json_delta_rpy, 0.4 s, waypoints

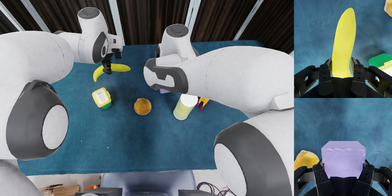R 550 -73 112, -1 2 -100, 22 -98 -2, 60. L 623 205 115, 1 1 -100, -100 -10 -1, 36. Camera 139 -3 871, 40 3 -92, 2 -100 -2

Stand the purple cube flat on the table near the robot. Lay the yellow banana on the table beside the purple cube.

{"right": {"position": {"x": -107.6, "y": 62.7, "z": 30.4}, "rotation": {"roll": -1.0, "pitch": -0.2, "yaw": 0.1}, "grip": 0.23}, "left": {"position": {"x": -144.3, "y": 15.9, "z": 30.0}, "rotation": {"roll": -0.2, "pitch": 0.2, "yaw": -12.6}, "grip": 0.00}}
